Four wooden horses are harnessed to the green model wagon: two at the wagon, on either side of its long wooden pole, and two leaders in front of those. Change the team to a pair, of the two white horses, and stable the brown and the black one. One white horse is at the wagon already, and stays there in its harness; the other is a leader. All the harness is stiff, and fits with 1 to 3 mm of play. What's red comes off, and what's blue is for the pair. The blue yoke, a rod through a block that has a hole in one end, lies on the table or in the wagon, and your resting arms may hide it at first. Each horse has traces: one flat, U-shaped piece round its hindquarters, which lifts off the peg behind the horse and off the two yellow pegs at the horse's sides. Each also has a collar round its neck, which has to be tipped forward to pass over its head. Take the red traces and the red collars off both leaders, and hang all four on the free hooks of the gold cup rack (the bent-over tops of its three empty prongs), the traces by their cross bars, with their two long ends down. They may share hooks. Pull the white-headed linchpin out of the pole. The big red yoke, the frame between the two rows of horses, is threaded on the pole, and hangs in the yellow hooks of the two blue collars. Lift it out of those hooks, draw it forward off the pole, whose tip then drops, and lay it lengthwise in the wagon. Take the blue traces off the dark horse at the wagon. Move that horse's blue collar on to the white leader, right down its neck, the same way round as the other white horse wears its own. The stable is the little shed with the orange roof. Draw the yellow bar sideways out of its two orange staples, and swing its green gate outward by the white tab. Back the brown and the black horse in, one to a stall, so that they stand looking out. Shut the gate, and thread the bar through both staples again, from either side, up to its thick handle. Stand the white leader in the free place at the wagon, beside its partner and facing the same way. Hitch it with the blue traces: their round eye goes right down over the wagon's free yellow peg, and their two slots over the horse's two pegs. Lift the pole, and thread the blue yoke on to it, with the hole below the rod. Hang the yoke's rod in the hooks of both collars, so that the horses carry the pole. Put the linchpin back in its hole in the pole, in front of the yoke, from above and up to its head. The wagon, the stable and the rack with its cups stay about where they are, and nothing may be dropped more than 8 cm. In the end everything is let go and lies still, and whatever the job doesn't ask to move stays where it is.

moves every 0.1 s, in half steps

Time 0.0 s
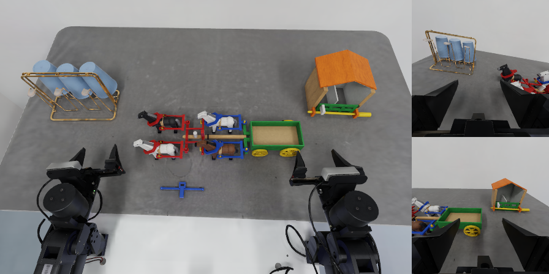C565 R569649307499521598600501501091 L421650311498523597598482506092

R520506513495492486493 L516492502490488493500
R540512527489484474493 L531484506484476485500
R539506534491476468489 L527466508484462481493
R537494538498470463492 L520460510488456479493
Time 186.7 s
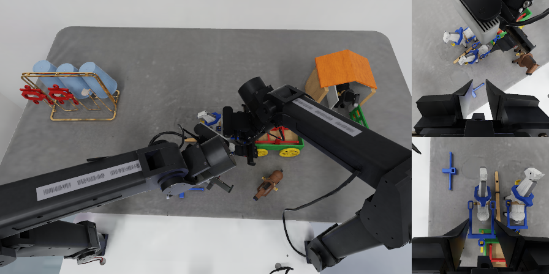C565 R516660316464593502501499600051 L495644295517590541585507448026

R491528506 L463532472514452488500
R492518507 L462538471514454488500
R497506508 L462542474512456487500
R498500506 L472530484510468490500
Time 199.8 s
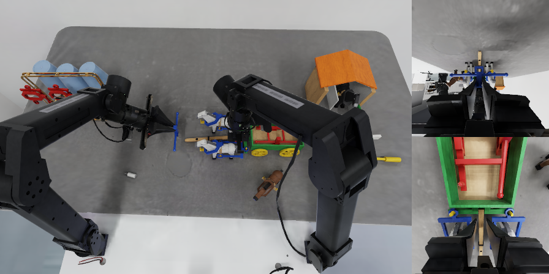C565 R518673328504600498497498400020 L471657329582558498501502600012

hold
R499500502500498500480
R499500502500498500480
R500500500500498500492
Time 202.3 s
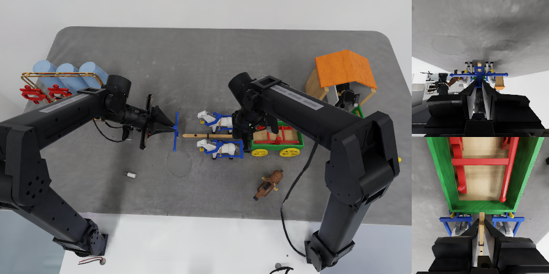C565 R518671328484599498499498400010 L472657329582558498501502600012

L504520501
L506528499
L504532498500500497490
L504522498
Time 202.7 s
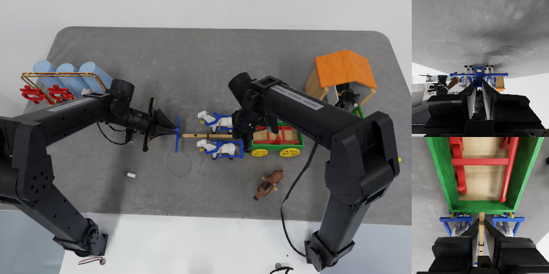C565 R518671328484599498499498400010 L472662329582558498501502600012

L506510499
L511502498
L515502496
L515500496
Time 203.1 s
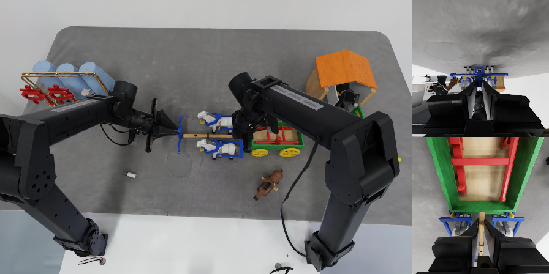C565 R518671328484599498499498400010 L474663329582557498501502600012

L512500497
L512502497
L512502497
L514500498
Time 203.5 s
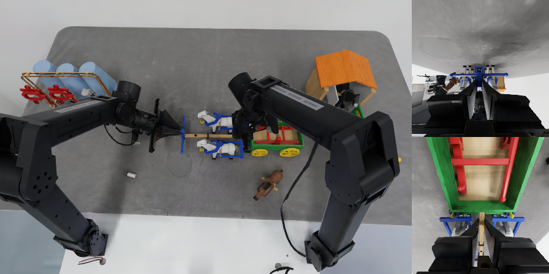C565 R518671328484599498499498400010 L477663329582557498501502600012

L516500499
L514500498
L514500498
L514500498
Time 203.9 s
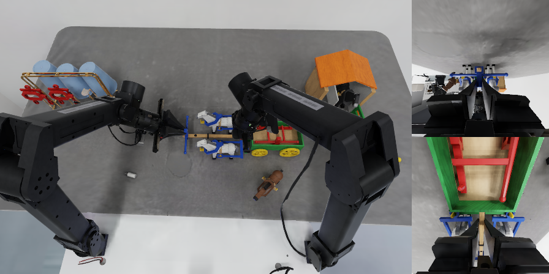C565 R518671328484599498499498400010 L479663329582557498501502600012

L514500498
L508502499
hold
hold
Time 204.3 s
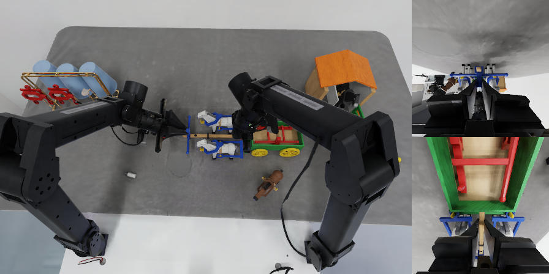C565 R518671328484599498499498400010 L481663329582557498501502600012

hold
hold
R500500500500500500514
R500500500500500500509 L500500497
R500500500500500500505
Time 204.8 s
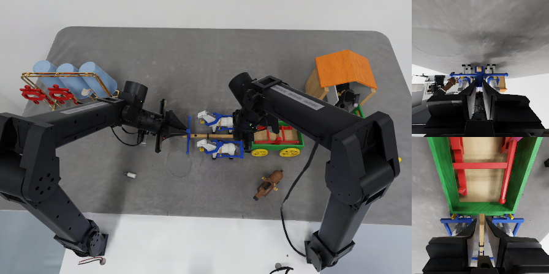C565 R519671328486599498499498400018 L481663329582557498501502600012

R496500499
R498480499 L508494499499500502490
R501460498 L518490499499500504490
R504444498 L523488500500500507490
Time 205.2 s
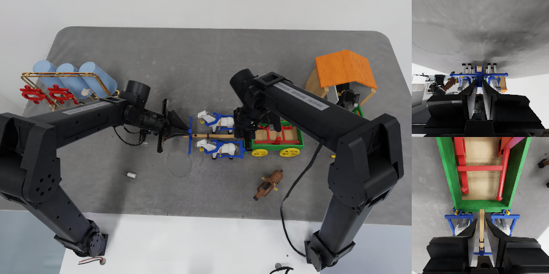C565 R519666328485599499498499400018 L483662328581558497502503600012

R506444495 L522488501501498508490
R507448470500488493500 L519490502501498508490
R508450449502478487500 L519490502500498507490
R506462452504478485500 L513492502501498506490
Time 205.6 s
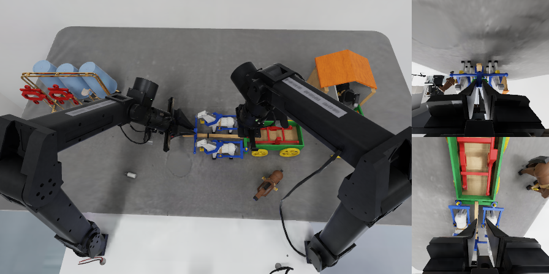C565 R520656323490599500505500400018 L487661328579561497501503600012

R510470447505476484500 L514496501
R511472438507472480500 L519496502
R507476450505478484500 L518494503500500503490
R509480452506476482506 L518496503
